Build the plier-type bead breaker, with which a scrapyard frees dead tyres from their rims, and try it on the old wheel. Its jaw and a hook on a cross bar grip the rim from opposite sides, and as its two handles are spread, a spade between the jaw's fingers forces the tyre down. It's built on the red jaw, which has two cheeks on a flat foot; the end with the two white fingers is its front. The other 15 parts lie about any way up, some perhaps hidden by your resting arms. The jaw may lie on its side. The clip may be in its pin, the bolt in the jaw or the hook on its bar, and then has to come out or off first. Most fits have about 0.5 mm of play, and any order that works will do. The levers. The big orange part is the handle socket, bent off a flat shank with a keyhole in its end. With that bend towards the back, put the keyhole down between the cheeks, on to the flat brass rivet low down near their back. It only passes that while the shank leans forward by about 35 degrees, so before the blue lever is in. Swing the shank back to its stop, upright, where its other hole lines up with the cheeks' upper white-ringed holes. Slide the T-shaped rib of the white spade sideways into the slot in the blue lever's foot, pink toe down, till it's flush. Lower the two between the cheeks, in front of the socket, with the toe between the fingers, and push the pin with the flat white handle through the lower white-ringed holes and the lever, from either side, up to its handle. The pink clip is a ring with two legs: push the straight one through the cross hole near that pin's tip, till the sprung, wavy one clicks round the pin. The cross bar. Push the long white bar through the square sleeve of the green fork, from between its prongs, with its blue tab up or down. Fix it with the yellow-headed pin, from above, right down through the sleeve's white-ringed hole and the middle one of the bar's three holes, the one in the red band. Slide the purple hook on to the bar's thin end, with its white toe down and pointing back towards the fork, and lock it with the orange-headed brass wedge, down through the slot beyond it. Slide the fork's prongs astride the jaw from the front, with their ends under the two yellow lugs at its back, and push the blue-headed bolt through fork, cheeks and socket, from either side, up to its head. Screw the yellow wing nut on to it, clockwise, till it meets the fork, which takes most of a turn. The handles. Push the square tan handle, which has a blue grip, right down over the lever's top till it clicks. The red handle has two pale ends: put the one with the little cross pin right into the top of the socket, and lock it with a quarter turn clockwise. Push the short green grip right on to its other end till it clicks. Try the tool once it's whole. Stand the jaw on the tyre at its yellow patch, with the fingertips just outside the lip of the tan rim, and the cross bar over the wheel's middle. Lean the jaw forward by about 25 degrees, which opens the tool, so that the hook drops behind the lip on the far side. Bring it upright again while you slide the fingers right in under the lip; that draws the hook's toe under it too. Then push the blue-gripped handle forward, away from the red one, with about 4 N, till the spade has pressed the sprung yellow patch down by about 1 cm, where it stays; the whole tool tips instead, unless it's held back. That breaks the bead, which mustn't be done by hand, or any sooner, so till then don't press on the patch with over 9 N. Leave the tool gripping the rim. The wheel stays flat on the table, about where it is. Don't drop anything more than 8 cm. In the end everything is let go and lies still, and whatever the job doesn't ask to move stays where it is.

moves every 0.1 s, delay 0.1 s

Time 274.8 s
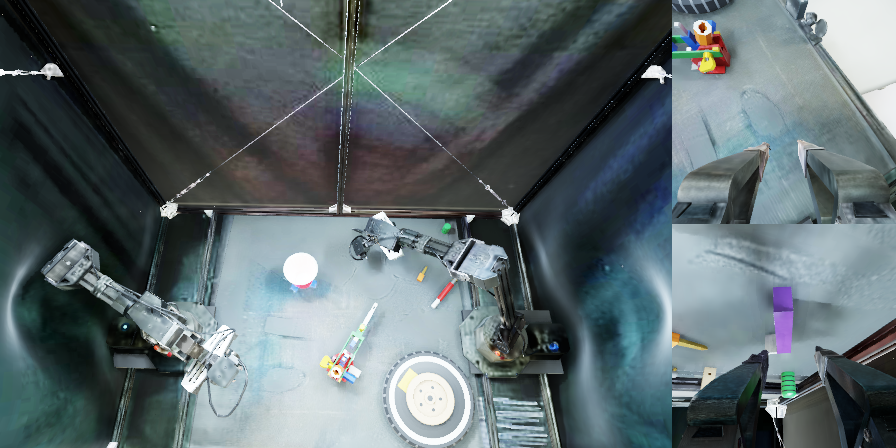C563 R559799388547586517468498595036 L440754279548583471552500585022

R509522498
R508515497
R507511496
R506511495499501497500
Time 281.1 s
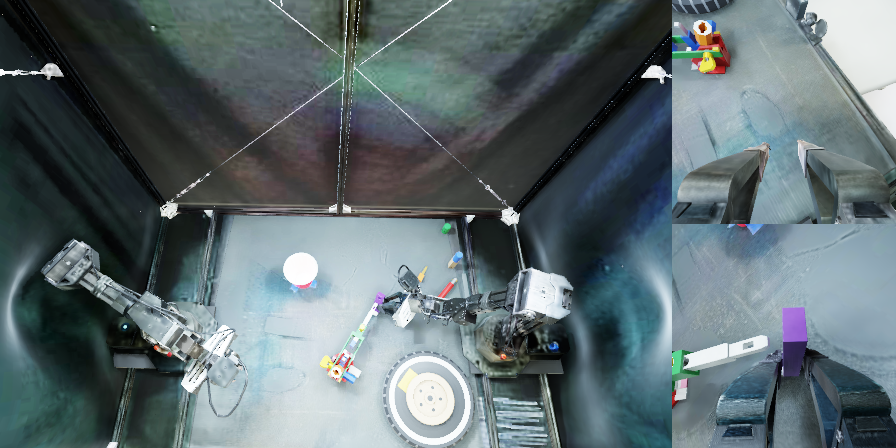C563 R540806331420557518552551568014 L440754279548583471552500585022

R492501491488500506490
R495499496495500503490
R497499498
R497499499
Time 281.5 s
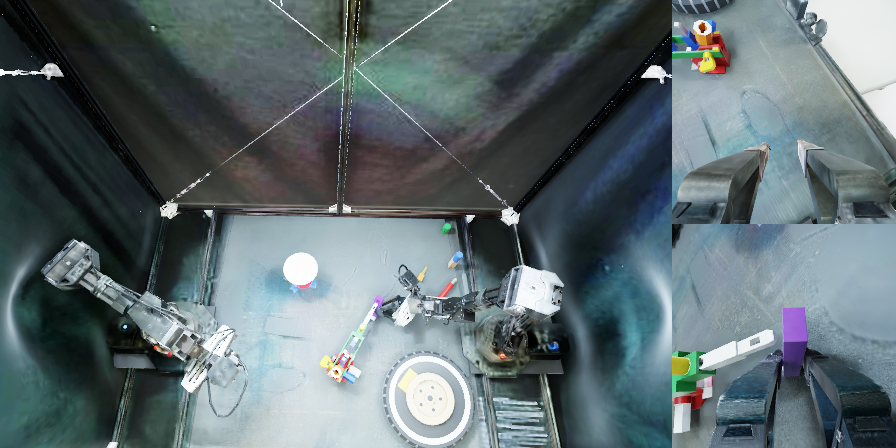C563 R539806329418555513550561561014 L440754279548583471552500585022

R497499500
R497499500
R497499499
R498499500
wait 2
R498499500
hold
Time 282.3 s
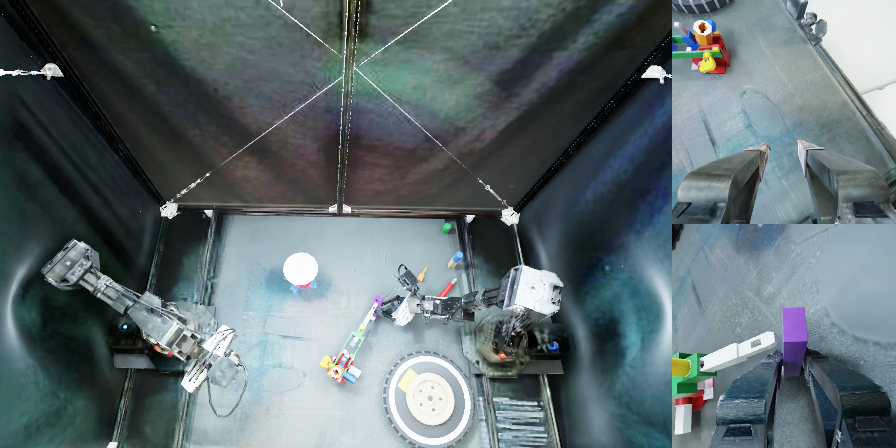C563 R538806329417555513550561561014 L440754279548583471552500585022

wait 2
R499500498
R498499496
R497499494
R496499494
R496499494501499500490
R496499495
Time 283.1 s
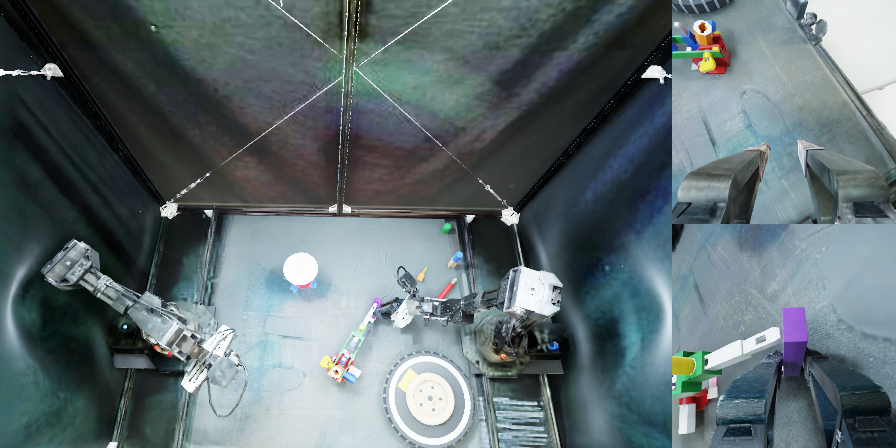C563 R537806327417555513550561561014 L440754279548583471552500585022

R497499496
R498498498
R499499498
R499498499
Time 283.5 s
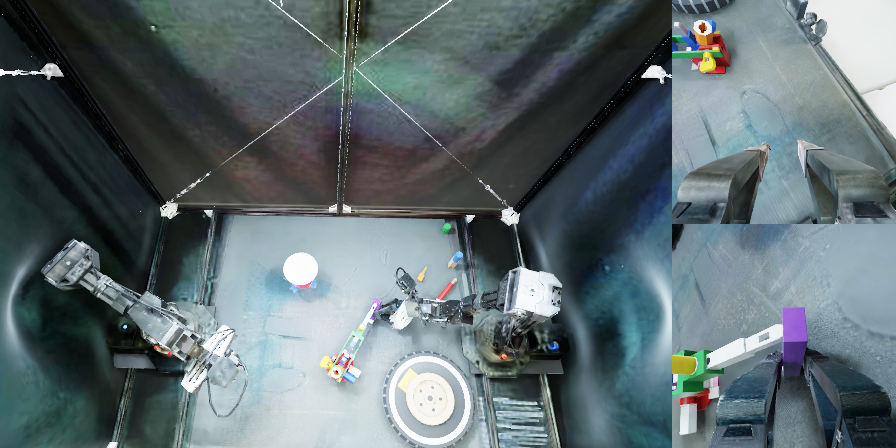C563 R537806326418555513551561561014 L440754279548583471552500585022

R499499498
R499499498
R499499498
R499499499
R499498499
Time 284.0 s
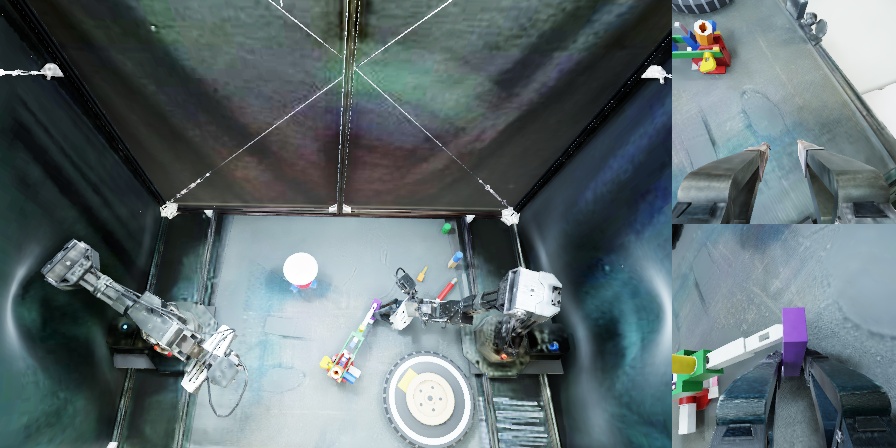C563 R536806326418555513550561561014 L440754279548583471552500585022

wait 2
R499499502509499498490
R500499503517498497490
R500499503520499496490
R501499504520500496490
R501499506520500496490
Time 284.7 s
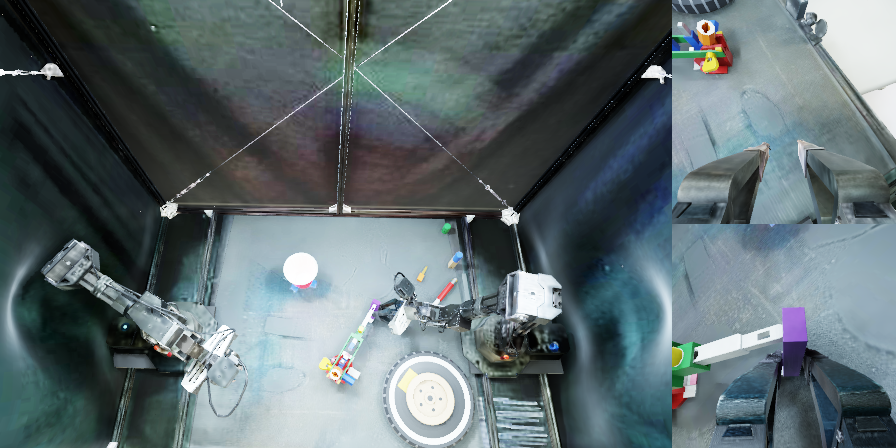C563 R536805328420555523550541577014 L440754279548583471552500585022

R501499506520501495490
R502501506520501494490
R502501505520502493490
R500501502517502493490
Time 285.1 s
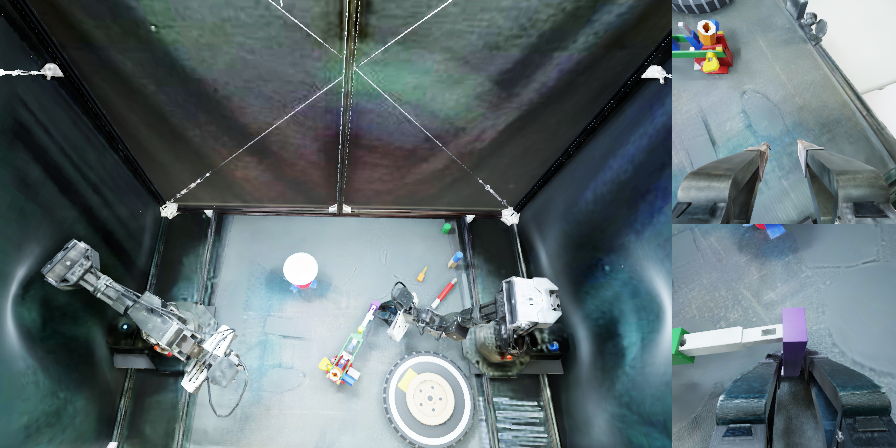C563 R537804331423552537550514585014 L440754279548583471552500585022

R499501498513502494490
R497502494507502496490
R496502492503502498490
R496503492
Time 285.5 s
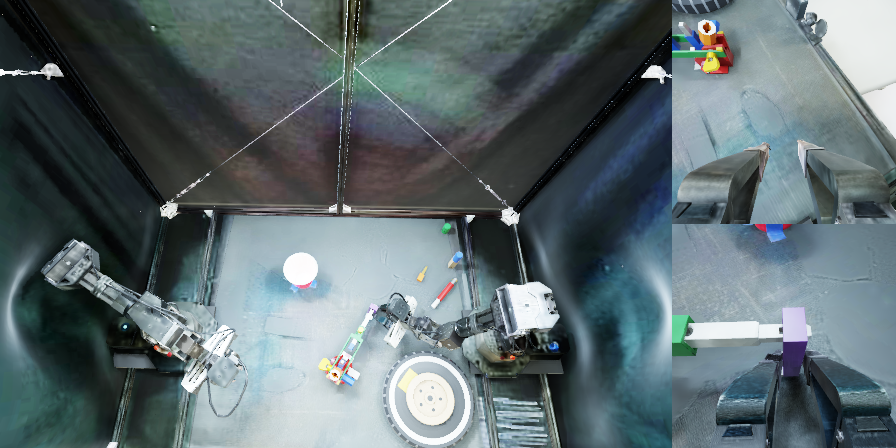C563 R535803329426551544550500586014 L440754279548583471552500585022

R496502492
R497502496
R500502500
R500502501
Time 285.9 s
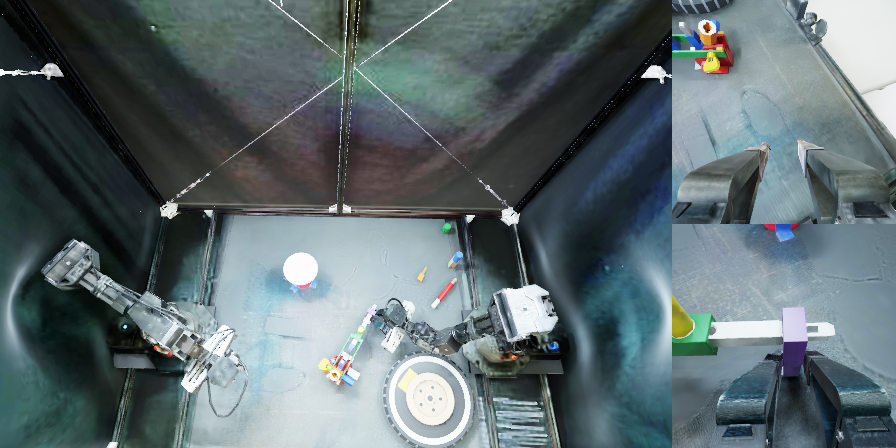C563 R534803326426551544551499586014 L440754279548583471552500585022

R501502501
R501502501
R501502501
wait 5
R500500501500501500517
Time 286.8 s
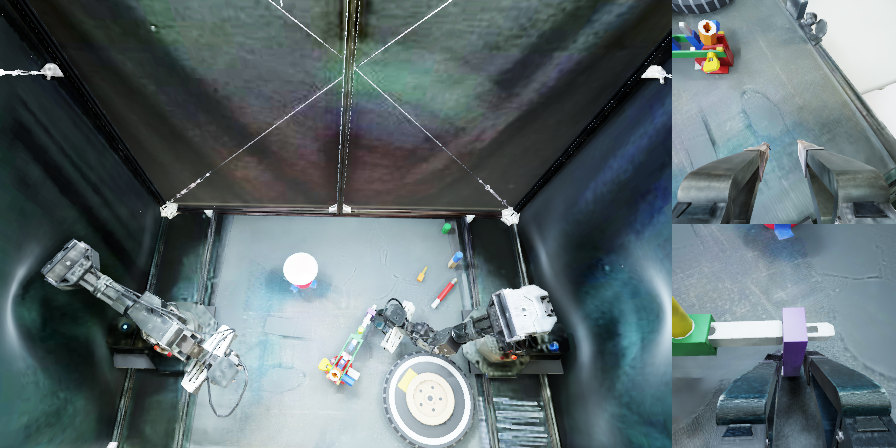C563 R534803326427551544551499586014 L440754279548583471552500585022

R500500501500501500517
R500499500500500500514
hold
hold
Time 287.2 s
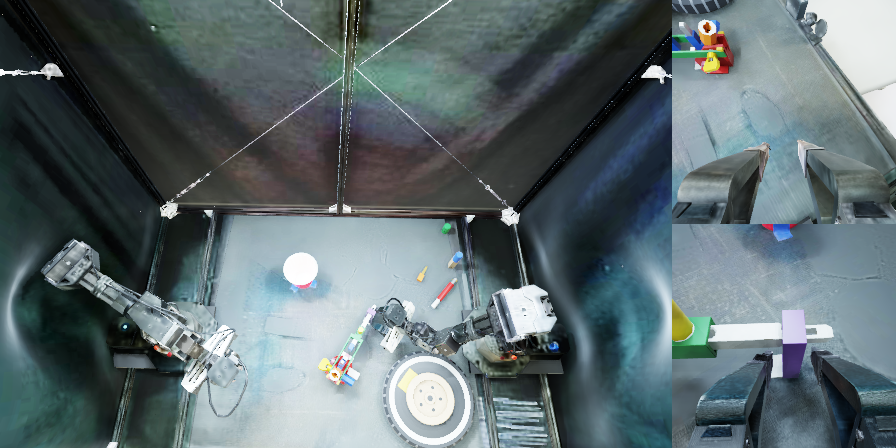C563 R534803326427551545552500585029 L440754279548583471552500585022

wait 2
R509494494
R518488489
R527482482
R533481480
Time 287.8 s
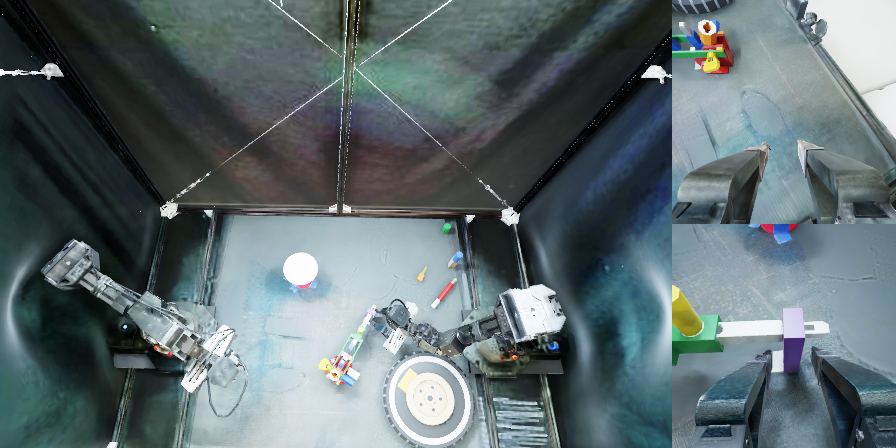C563 R538799323426551545552500585029 L440754279548583471552500585022

R539479482500504500500
R544480484499508500500
R542489503497521499500
R539500523496534498500
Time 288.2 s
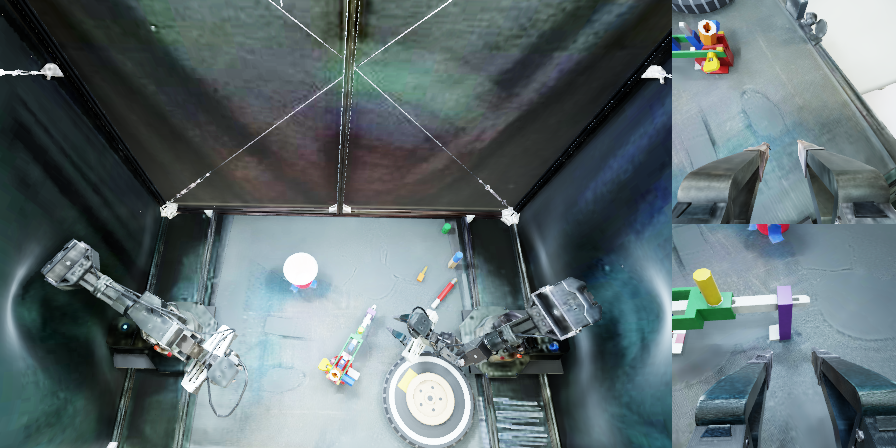C563 R551792318431551551560501580029 L440754279548583471552500585022

R534507538496544498500
R529507541497548498500
R527508544497550498505
R528509545496551498505
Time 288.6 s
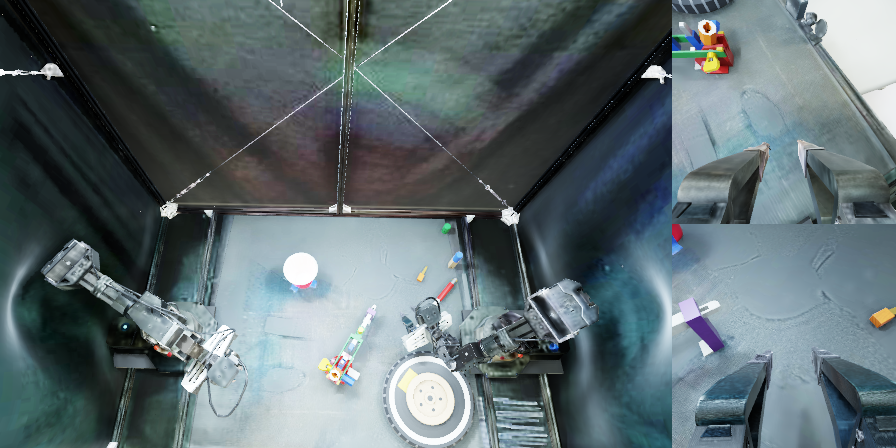C563 R565794331475556579596502529032 L440754279548583471552500585022

R528509544496551499500
R527509543496551499500
R525508540497548499500
R524508537497544499500
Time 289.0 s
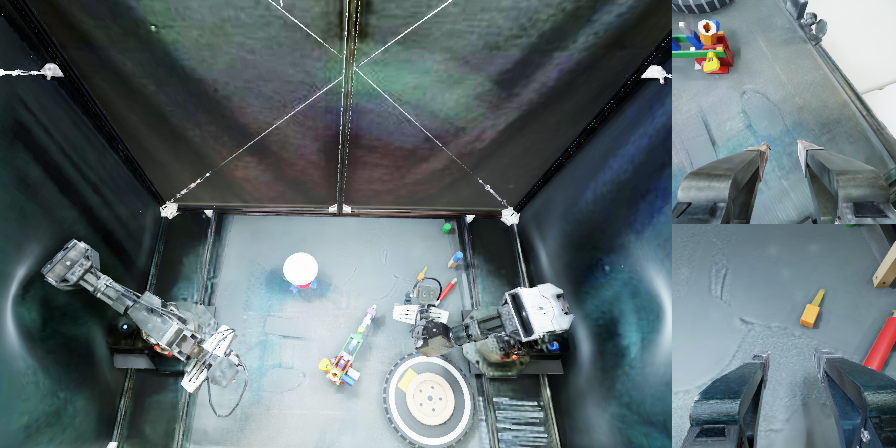C563 R572797341519559578597501476034 L440754279548583471552500585022

R517506525498531499500
R510504515498519499500
R503502506499508500500
R501500503
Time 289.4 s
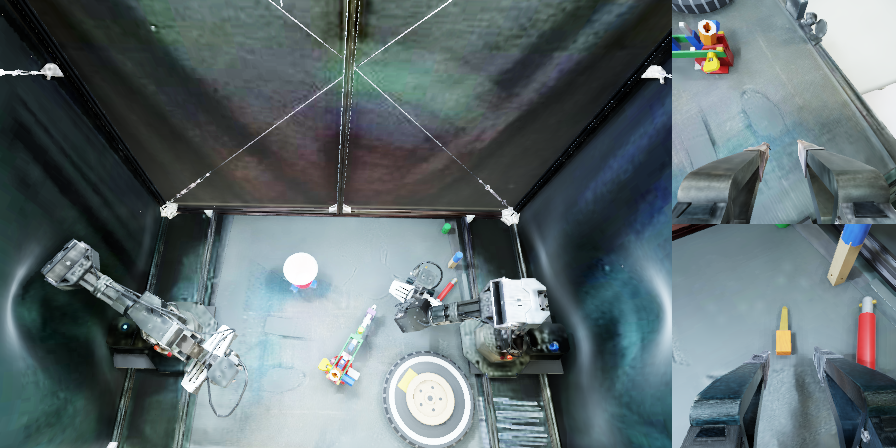C563 R576798346540561568586500450034 L440754279548583471552500585022

R500500502
R500500503
R500500503
R500500503
R500500502
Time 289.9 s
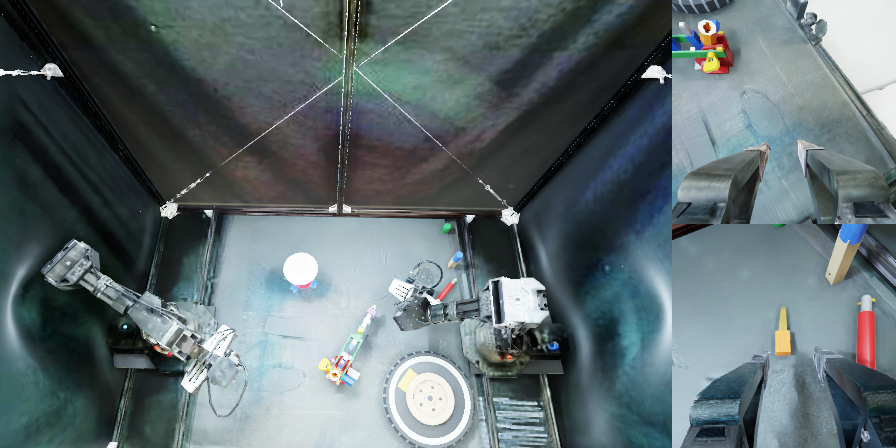C563 R576798346541561568586500449034 L440754279548583471552500585022

hold
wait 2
R501507507
R503515513
R504520515501500501500
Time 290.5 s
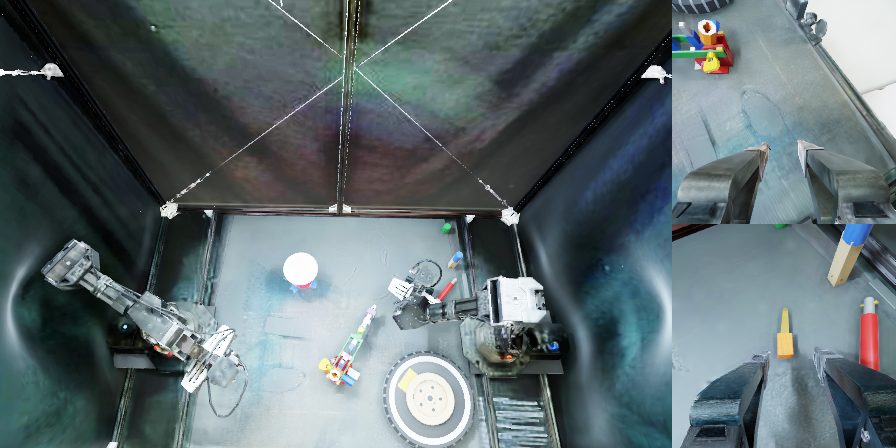C563 R576801349541561568586500449034 L440754279548583471552500585022

R506520513
R508520510
R509519508
R508513504
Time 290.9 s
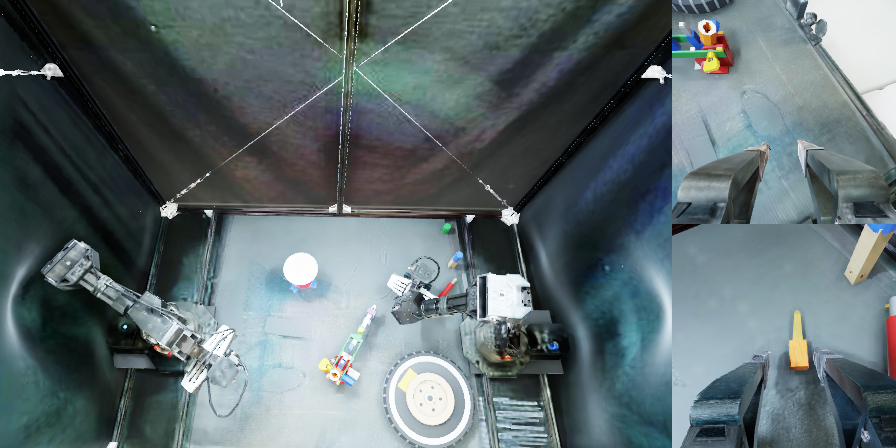C563 R576807353540561569586502449034 L440754279548583471552500585022

R506507501
R505503499
R506502498
R506502498
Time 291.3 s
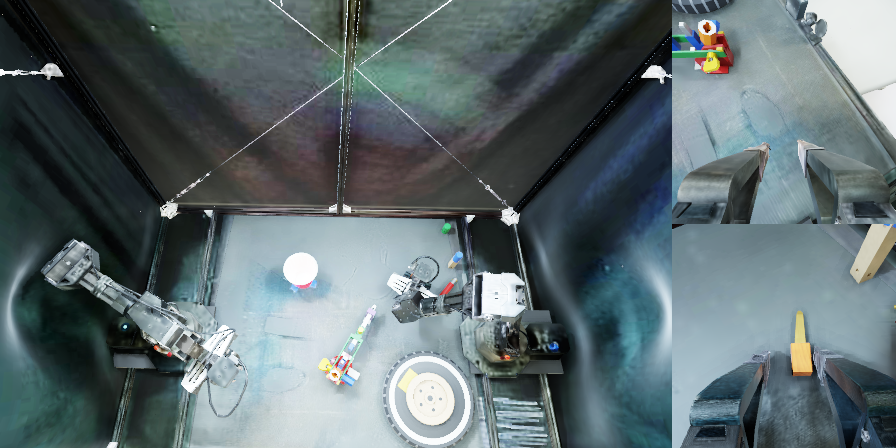C563 R577808354540561569586501449034 L440754279548583471552500585022

R505501498
R504501499
R502500499
hold
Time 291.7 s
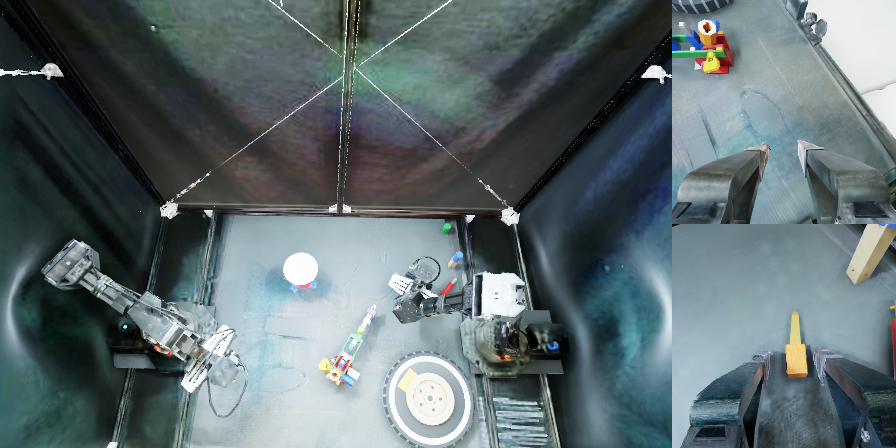C563 R578808353540560569586501449034 L440754279548583471552500585022

hold
hold
R500500500500500500467
R499500500500500500467
R500500499500500500480
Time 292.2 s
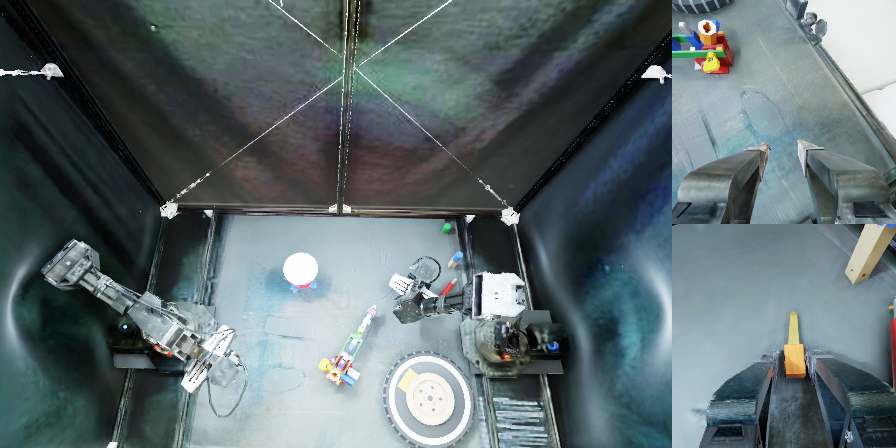C563 R578808353540560569586501449016 L440754279548583471552500585022

R501500500500500500486
R499500500500500500486
R500499500500500500486
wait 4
R490490492497509511490
R480480484495517522490
R468471479494524532490
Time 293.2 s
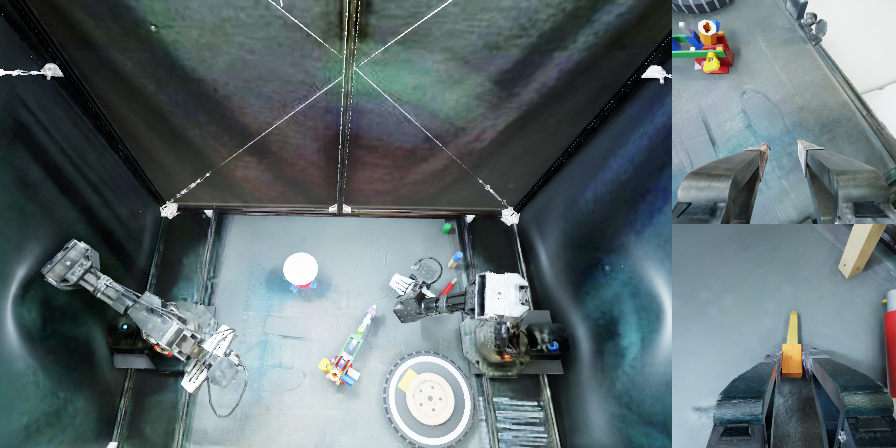C563 R576806350540567563580507441016 L440754279548583471552500585022

R464466477493528537490
R461464476492529539490
R460463476492529539490
R458463477492529539490
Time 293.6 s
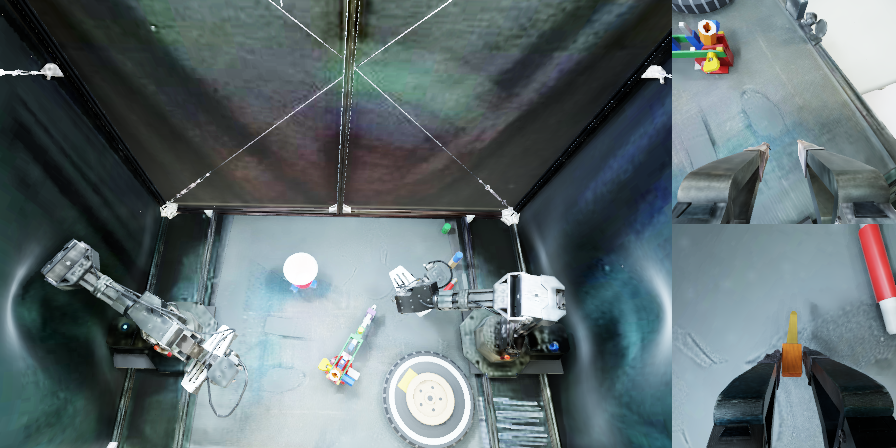C563 R561794339522588542540531414016 L440754279548583471552500585022

R458462476492528539490
R458461477492528539490
R458460477492527539490
R456460476492527539490
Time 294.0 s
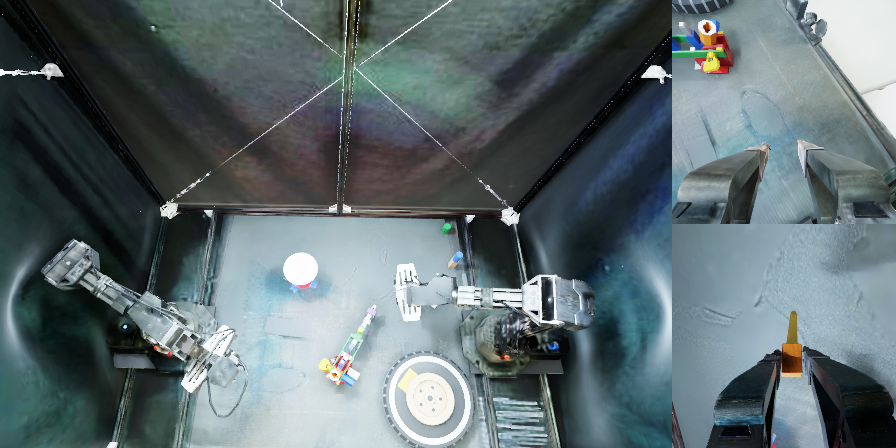C563 R548783332497595532496532405016 L440754279548583471552500585022

R456459474493526539490
R458466475493523536490
R461471476494521533490
R473495483496513522490
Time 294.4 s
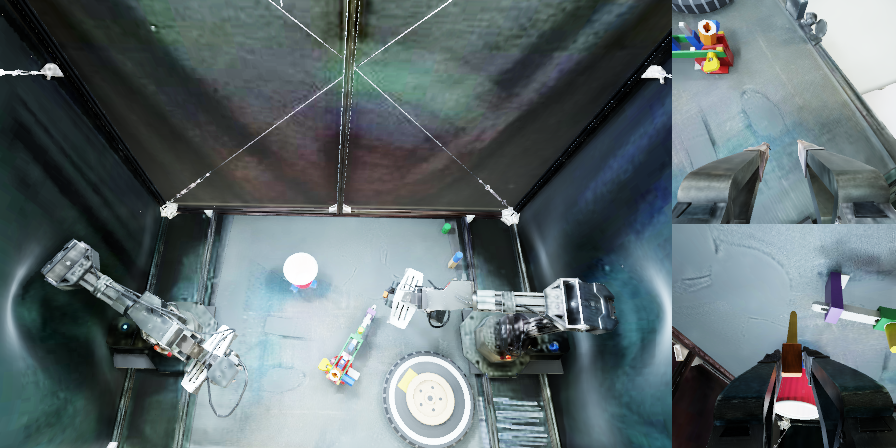C563 R533770324464588531451510414016 L440754279548583471552500585022

R483516488498506513490
R490519494500501506490
R494516496
R496508497
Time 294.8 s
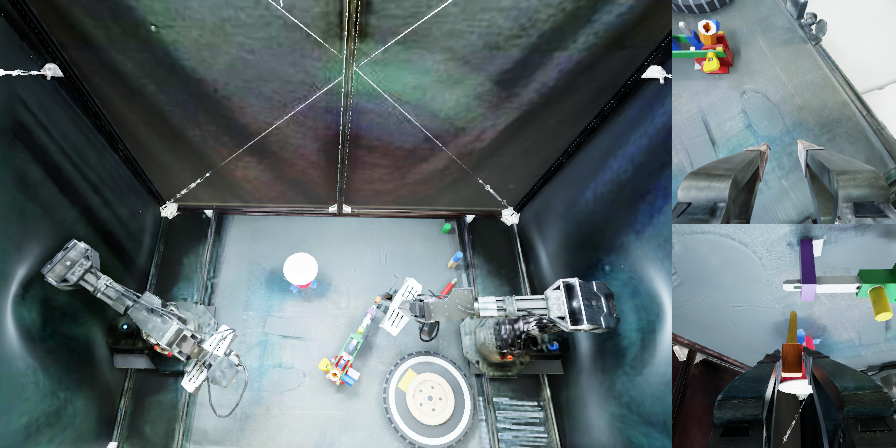C563 R531774323458585532446505416016 L440754279548583471552500585022

R496504498
R495503497
R496503498
R496503497
R496503497
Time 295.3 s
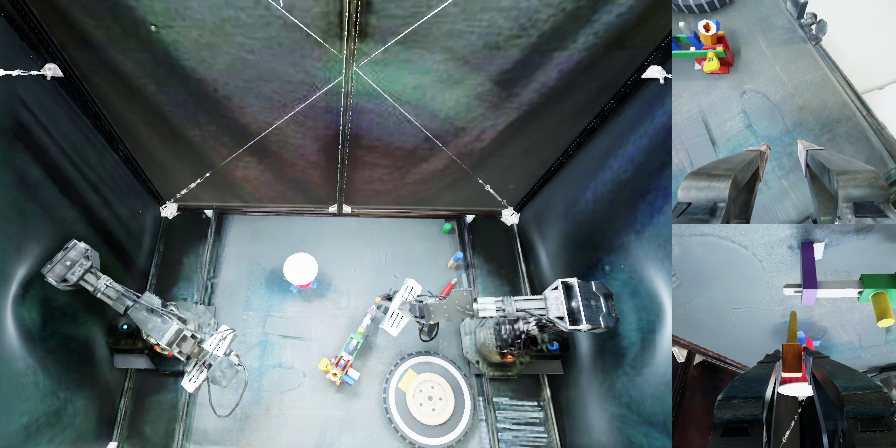C563 R530775323458585532447505416016 L440754279548583471552500585022

R497502497
R497500499
R498499500
R498498500
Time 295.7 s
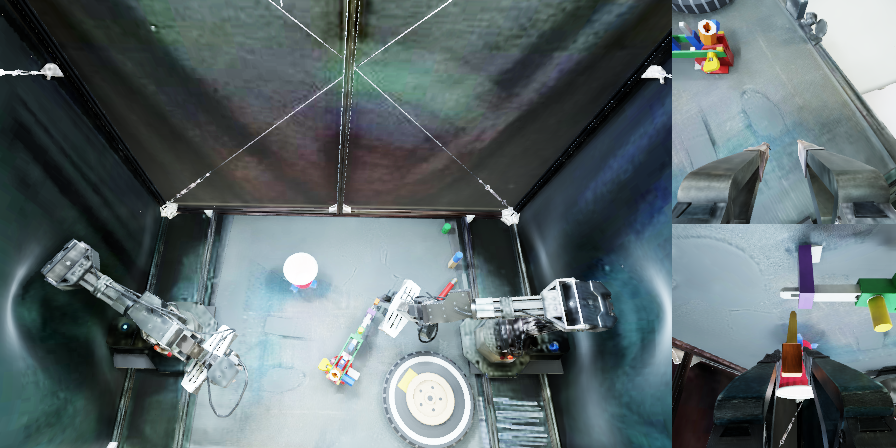C563 R530775322458585531447505415015 L440754279548583471552500585022

R498498500
R498498500
R498497500
R498498500
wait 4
R500505501
R500510500
R501514499499500501490
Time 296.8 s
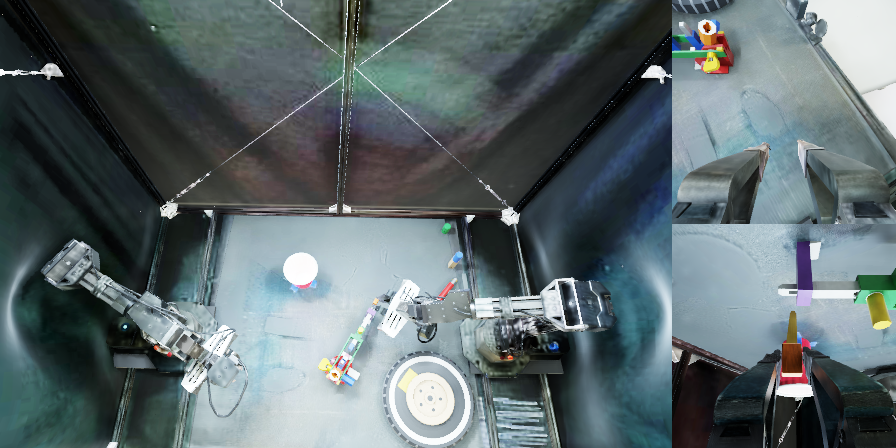C563 R529775322457585532447505415015 L440754279548583471552500585022

R504518499
R505514500
R505510500
R506507501
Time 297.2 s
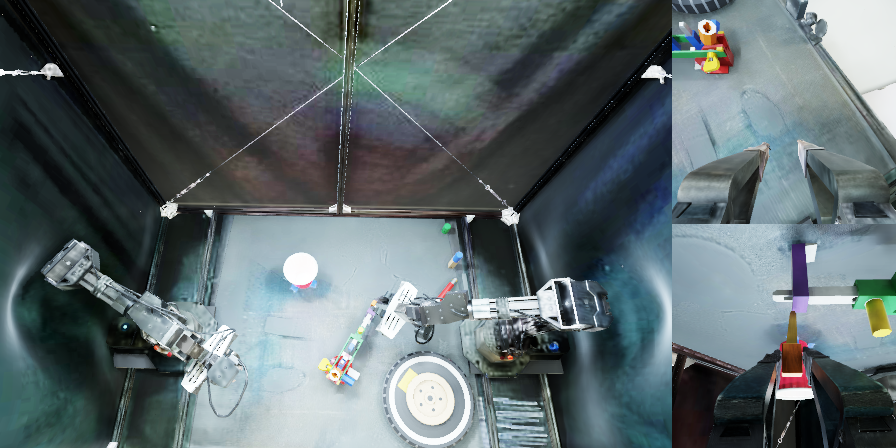C563 R528778322456584531447504415015 L440754279548583471552500585022

R506507501
R506506501
R506506501
R505504501
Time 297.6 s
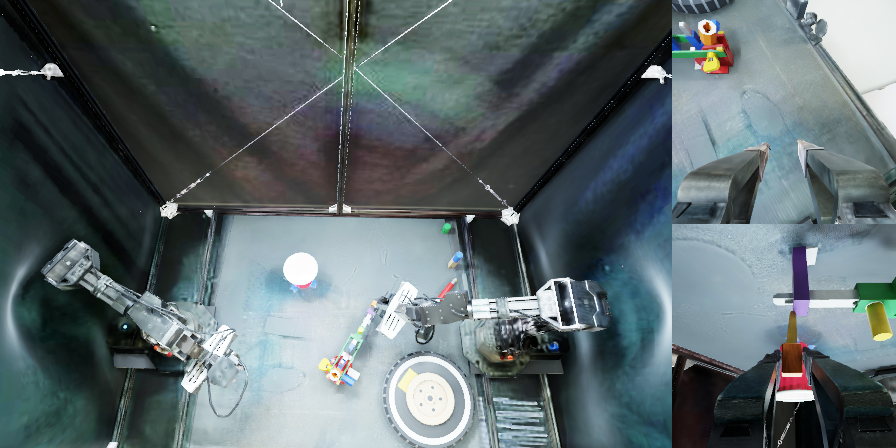C563 R529779322456584531448504415015 L440754279548583471552500585022

R504504501
R503503501
R502502500
R502502500
R502502501
R503501501
R503500501
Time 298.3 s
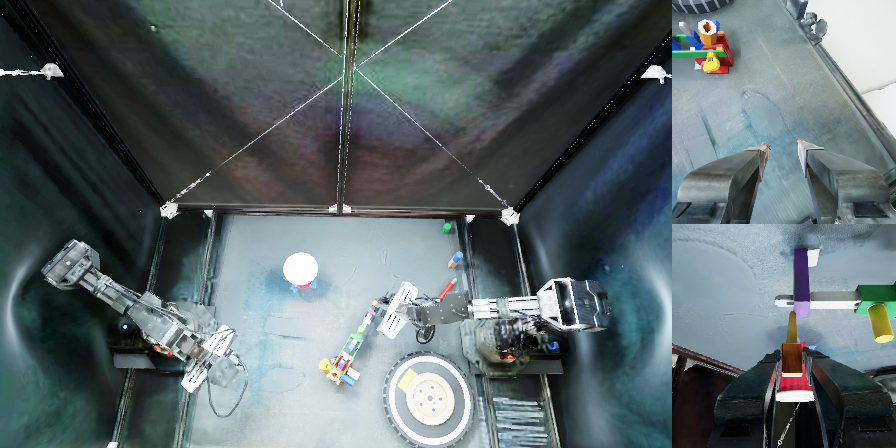C563 R529779322456584531448504415015 L440754279548583471552500585022

R503503500
R502504500
R502503501
R502504500
